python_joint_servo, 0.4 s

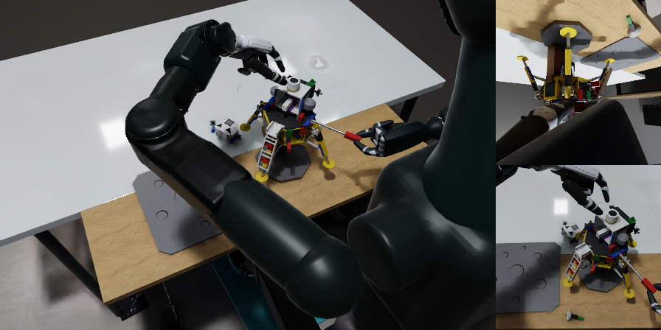R joints -49 -76 79 -42 -135 5 -4, 316 -126 209, 68 54 -49, -61 79 1, 11, tips -32 66 213, -23 95 206, -28 67 143, -46 80 131, -69 89 130. L joints -88 34 -67 25 -25 1 -38, 492 -28 301, -35 -66 -66, 90 -43 -5, 41, tips 6 62 219, 0 122 214, 16 73 153, 34 84 140, 58 94 142. Camera -140 383 901, 56 -28 -78, -45 -89 0
right.servo_j([-0.855, -1.318, 1.386, -0.727, -2.362, 0.095, -0.073])
right.gripper.move(0.011)
right.move_thumb(-0.032, 0.066, 0.213)
right.move_index(-0.023, 0.095, 0.206)
right.move_middle(-0.028, 0.067, 0.143)
right.move_ring(-0.046, 0.080, 0.131)
right.move_little(-0.069, 0.089, 0.130)
left.servo_j([-1.538, 0.587, -1.172, 0.441, -0.433, 0.022, -0.669])
left.gripper.move(0.041)
left.move_thumb(0.006, 0.062, 0.219)
left.move_index(0.000, 0.122, 0.214)
left.move_middle(0.016, 0.073, 0.153)
left.move_ring(0.034, 0.084, 0.140)
left.move_little(0.058, 0.094, 0.142)

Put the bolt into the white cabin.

right.servo_j([-0.885, -1.287, 1.381, -0.701, -2.334, 0.080, -0.087])
right.gripper.move(0.000)
right.move_thumb(-0.031, 0.066, 0.213)
left.servo_j([-1.535, 0.587, -1.172, 0.440, -0.430, 0.024, -0.666])
left.gripper.move(0.047)
left.move_index(0.000, 0.121, 0.214)
